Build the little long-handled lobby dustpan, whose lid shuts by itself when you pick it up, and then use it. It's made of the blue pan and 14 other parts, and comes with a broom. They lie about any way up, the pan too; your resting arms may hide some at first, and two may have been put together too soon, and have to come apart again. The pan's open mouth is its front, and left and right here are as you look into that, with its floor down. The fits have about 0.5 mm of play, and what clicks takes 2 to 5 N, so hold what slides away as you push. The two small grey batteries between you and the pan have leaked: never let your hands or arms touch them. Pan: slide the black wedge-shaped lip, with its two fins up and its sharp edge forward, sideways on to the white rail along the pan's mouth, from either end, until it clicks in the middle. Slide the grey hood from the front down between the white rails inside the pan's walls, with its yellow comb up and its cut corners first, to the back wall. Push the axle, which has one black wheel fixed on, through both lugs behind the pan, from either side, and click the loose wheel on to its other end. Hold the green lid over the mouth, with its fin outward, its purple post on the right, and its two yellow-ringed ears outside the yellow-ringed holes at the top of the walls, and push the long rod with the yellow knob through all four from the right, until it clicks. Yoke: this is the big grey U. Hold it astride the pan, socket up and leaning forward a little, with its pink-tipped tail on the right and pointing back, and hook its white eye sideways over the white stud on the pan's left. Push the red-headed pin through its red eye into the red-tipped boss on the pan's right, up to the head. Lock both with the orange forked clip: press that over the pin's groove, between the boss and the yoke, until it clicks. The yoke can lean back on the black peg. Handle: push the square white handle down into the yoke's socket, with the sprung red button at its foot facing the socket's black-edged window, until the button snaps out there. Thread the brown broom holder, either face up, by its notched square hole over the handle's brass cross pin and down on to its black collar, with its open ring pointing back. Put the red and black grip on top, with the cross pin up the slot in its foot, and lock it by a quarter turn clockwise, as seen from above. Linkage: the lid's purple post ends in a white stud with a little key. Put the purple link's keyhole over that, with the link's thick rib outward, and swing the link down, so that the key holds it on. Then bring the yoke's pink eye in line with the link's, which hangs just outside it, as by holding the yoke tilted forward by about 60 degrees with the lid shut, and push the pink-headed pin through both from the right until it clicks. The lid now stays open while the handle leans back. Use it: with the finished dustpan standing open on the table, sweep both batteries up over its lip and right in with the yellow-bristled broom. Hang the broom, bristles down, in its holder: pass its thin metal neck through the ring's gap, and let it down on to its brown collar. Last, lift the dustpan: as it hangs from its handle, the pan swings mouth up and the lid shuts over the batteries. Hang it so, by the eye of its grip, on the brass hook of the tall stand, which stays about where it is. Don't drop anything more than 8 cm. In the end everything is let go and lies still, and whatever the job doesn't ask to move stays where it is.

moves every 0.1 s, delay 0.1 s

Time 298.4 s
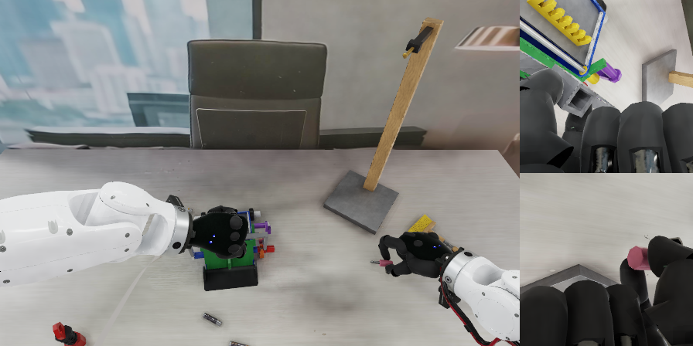C547 R572660333436577499489490401011e614583231 L487641336494589544599501511016e393563273

R462498516500496502492 L501505487509500500490e493509488
R462498515500496502492 L501506487509500500490
R463500515499496501492 L501506488509500500490
R463499515499496501492 L501506488508500500490
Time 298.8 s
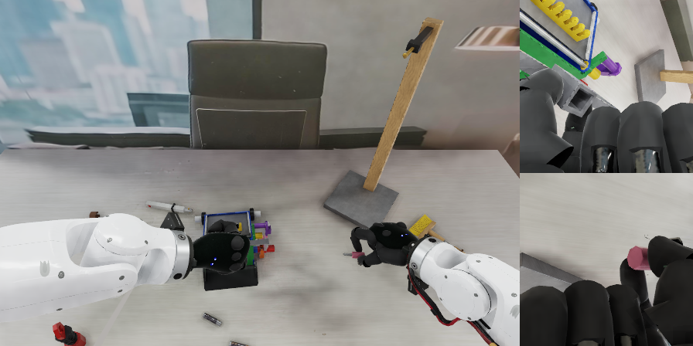C547 R558660339435576495495489401011e609590236 L488642332493581558599500511016e391566269

R463498516499496501492 L501507488508500500490
R463499516499495501492 L501507489509500500490
R463499516499495501492 L501507489509500500490
R463498515498496501492 L501507490509500501490
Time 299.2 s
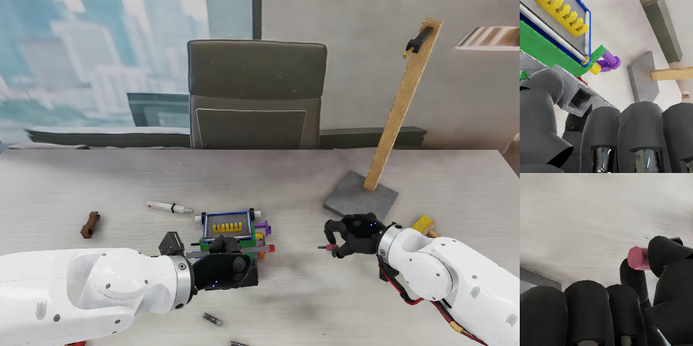C547 R544660344435575489501486401011e603595243 L488644328493571570599500510016e390569267

R462498515499496501492 L501508491509500501490
R462498515499495501492 L501508491509500500490
R463499514499495501492 L501508492508499500490
R467498513499496501492 L501507494507499500490
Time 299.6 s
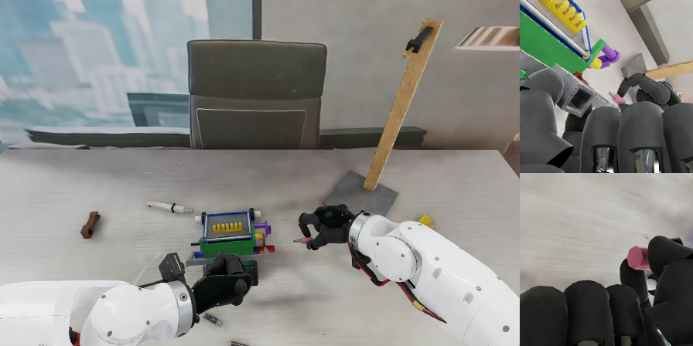C547 R530661349436575483507484402011e595599251 L488647325491560580599500510016e391572266

R472498510499497501492 L501506496506500500490
R478499509 L501505497505500500490
R483499507499498500492 L501503498503500500490
R490500503 L501505497506500500490
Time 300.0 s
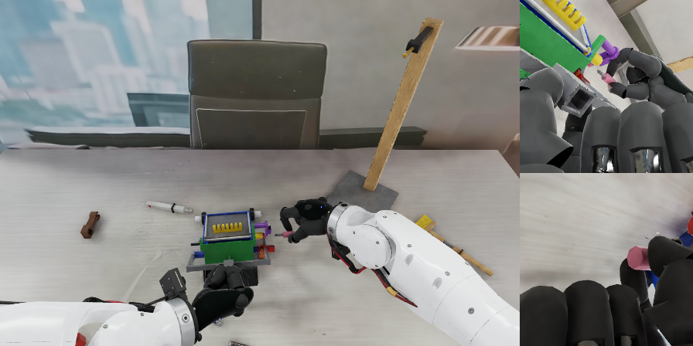C547 R520660352436574480511483402011e589600257 L489649323491552585599500510016e392576265

R496499502 L501506496510500500490e505515494
L501507495509499500490e505515494
L501504499504499499490
L502503500504500499490
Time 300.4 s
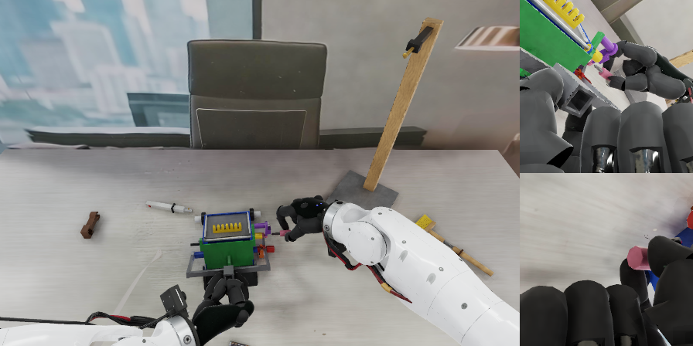C547 R519660353436574479511482402011e588600258 L488652321490542590599500511016e394580263

L501504499507500500490
L501505498508499500490
L501505499507499500490
L502502501504500499490
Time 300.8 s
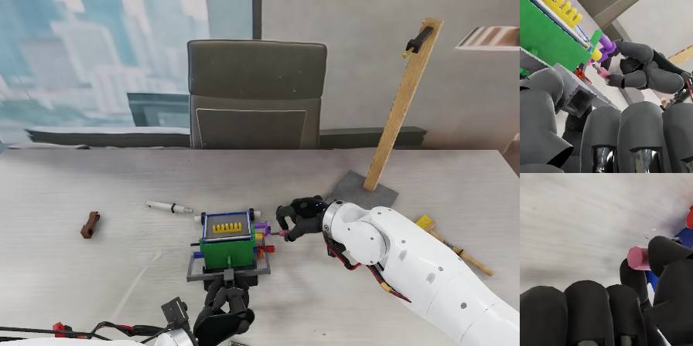C547 R519660353436574479511482402011e588600258 L489654319490533594599500511016e396583263

L501500502
L501499503
L501498503
L501498503
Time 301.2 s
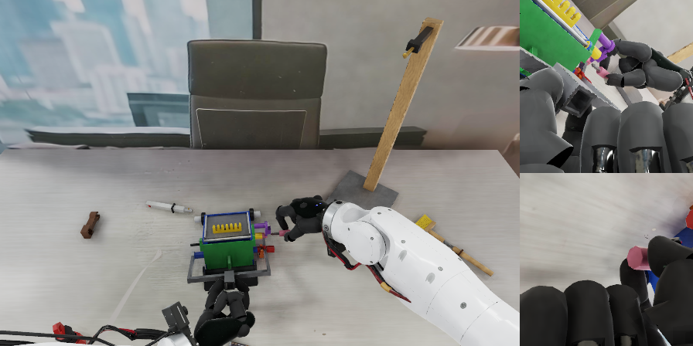C547 R519660353436574479511482402011e588600258 L489655319490530595599500511016e397584263

L501498503
L501498503
L501498502
L500498501
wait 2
R498500500
R496500499500500501492
R496500500
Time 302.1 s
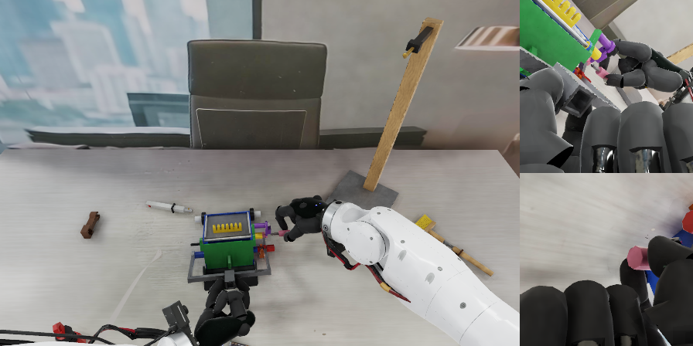C547 R518660353436574479512482402011e587600258 L489655319490531595599500511016e397584263

R496500500500501501492
R496500500
R495499499
R495500499
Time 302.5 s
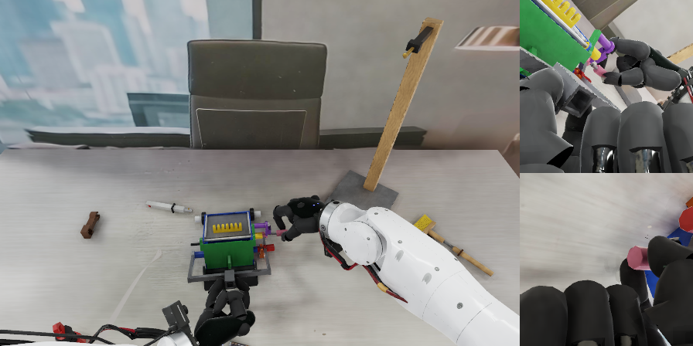C547 R517660353435573479511482402011e587601258 L489654319490531595599499511016e397584263

R495500499
R497501499
hold
hold
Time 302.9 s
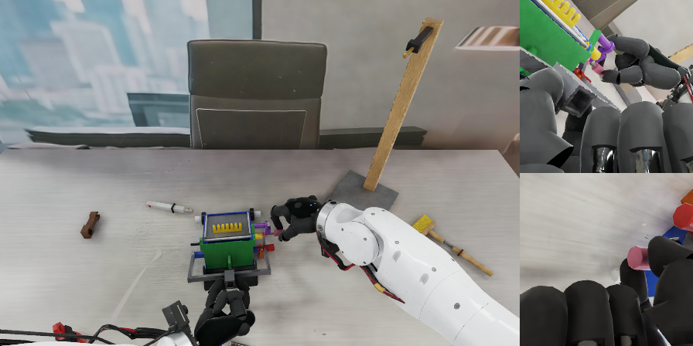C547 R515660353435573479511482402011e586601259 L489654319490531595599499511016e397584263

hold
R499501499
R497501499
R495500499
R495500499
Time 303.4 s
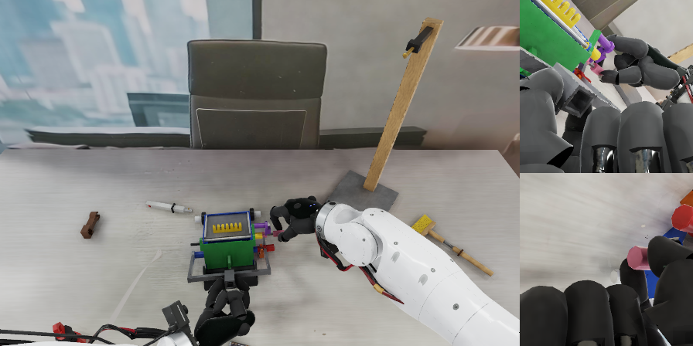C547 R515660353435573479511482402011e586601258 L489654319490531595599499511016e397584263

R497500499
hold
hold
hold
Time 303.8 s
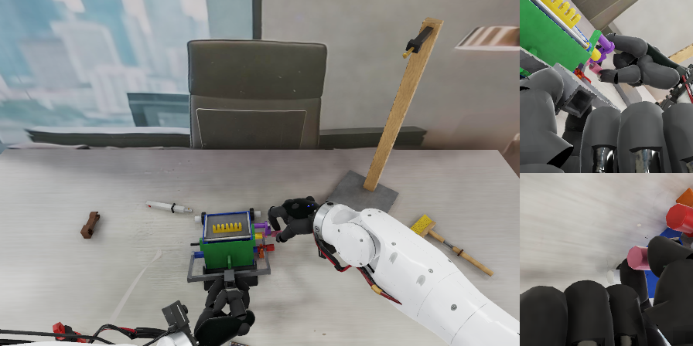C547 R514660353435573479511482402011e586601258 L489654319490531595599499511016e397584263

hold
L501499500500500500514
L501498500500500500509
L500498500500500500516
L499500500500500501511
L499501500499500501505
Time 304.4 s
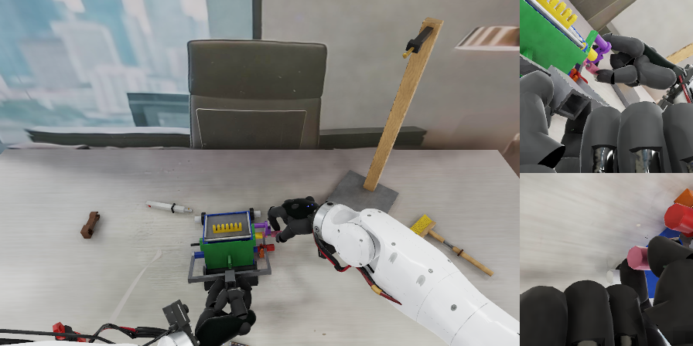C547 R514660353435573479511482402011e586601258 L489654319490530595599499510026e396584263

hold
hold
hold
L500500494
L500499488
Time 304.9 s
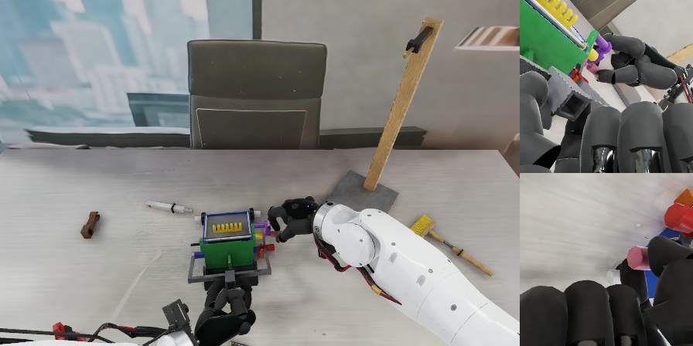C547 R514660353435573479511482402011e586601258 L489653319490531595599500510029e396584263

L502495476
L503493466
L503495474
L501478488499500500510
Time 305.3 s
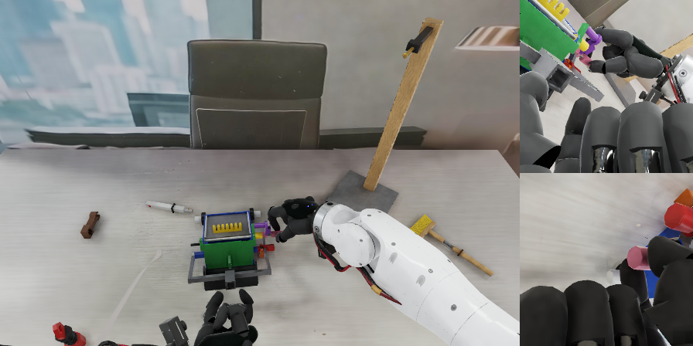C547 R514660353435573479511482402011e586601258 L490651311490531595599500510029e394583261

L499457498500499500510e486479501
L500451504498499497513e484475501
L499457508496499496510
L495472516492498495506
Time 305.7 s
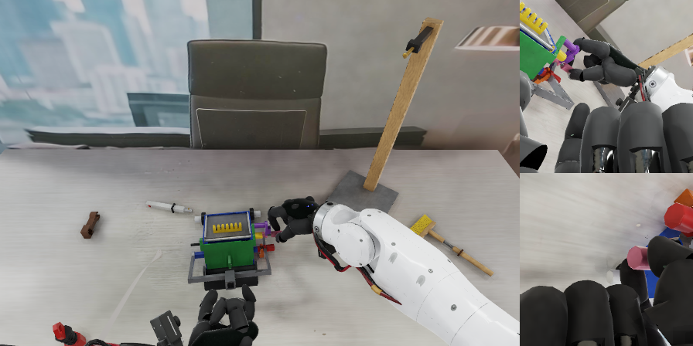C547 R514660353435573479511482402011e586601258 L490637309489534593599499512044e390577260

L493483522489497492500
L491491527488496491500
L491494529486496491500
L490496531486496491505
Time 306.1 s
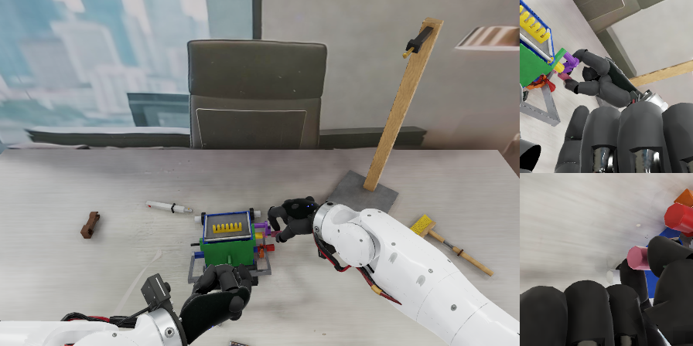C547 R514660353435573479511482402011e586601258 L487632317491552585598490517047e386570259

L489495532487496490505
L489497531486496490500
L489496532486495491500
L489496532486495491505e500499501
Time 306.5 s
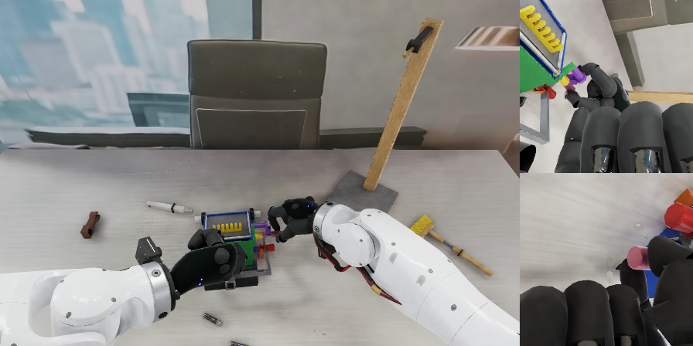C547 R514660353435573479511482402011e586601258 L483632328496572570595480526051e384566259

L490497532486496491505e501501502
L489498531485495491500
L490499530485495491500
L491497531486496491500
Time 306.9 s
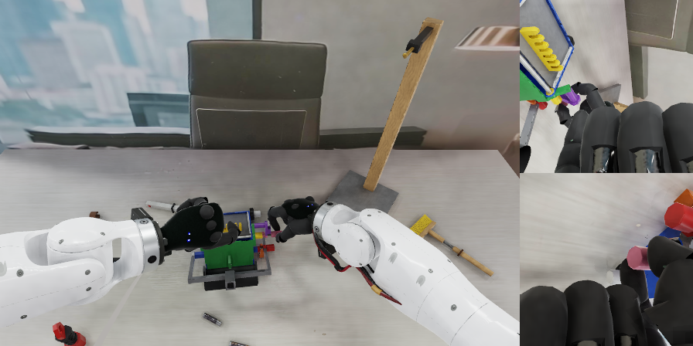C547 R514660353435573479511482402011e586601258 L479632339503586551589475537056e385566261

L490498531486496491500
L490498532485496491506
L490499531485496491506
L491503529487496491505
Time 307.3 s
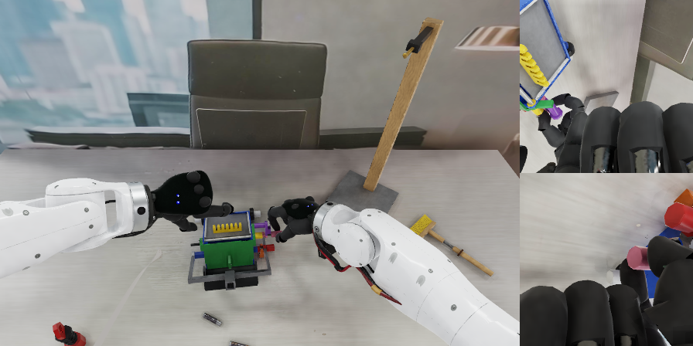C547 R514660353435573479511482402011e586601258 L475632351514594530583473548059e388566266

L492508526488496492500
L494521519491497495500
L496530514494498497500e518520509
L498538505496499498500e517523505
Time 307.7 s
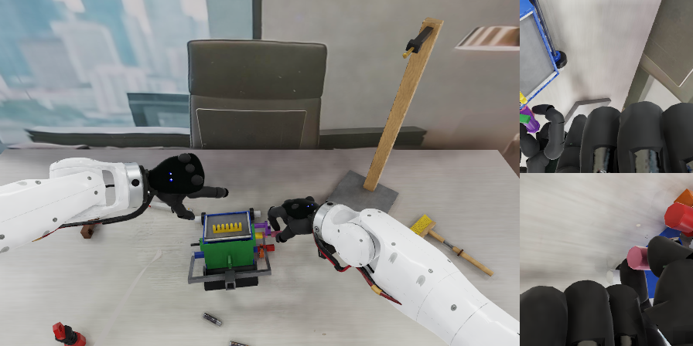C547 R514660353435573479511482402011e586601258 L472636360522596517578472556063e394569271

L500539501
L501536499
L501524498
L501519498
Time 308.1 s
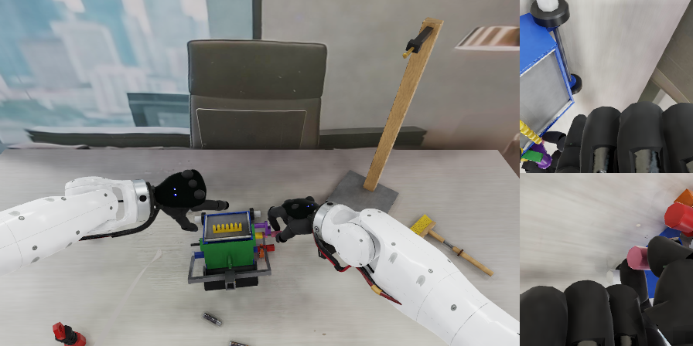C547 R514660353435573479511482402011e586601258 L472650361523596515577472557063e400576273

L502518500
L502518499
L502515498
L502512499
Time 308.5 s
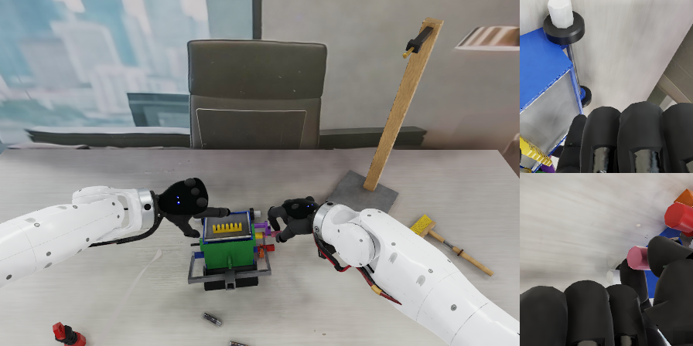C547 R514660353435573479511482402011e586601258 L472656361524596515577472557063e403579274

L502509499
L503507499
L504507499
L504507499
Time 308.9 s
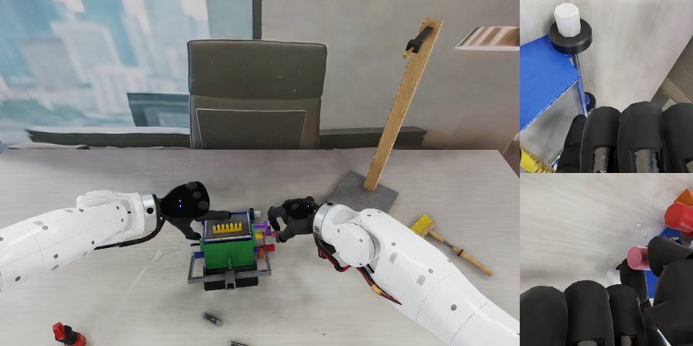C547 R514660353435573479511482402011e586601258 L472659361523596515577472557063e405581275

L505505499
L506503499
L505502499
L502501499
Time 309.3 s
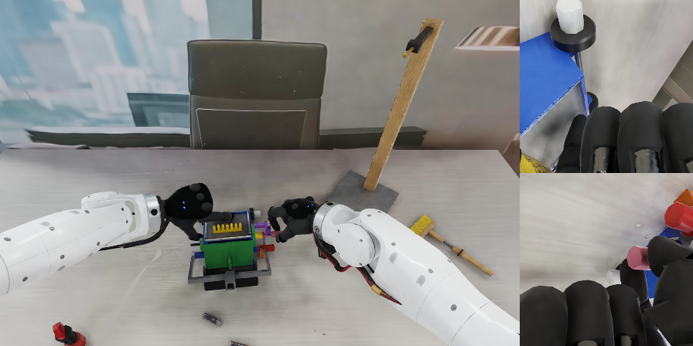C547 R514660353435573479511482402011e586601258 L474660362524596515577472557063e407581275

L502501498
L501501499
L501501499
L501501499
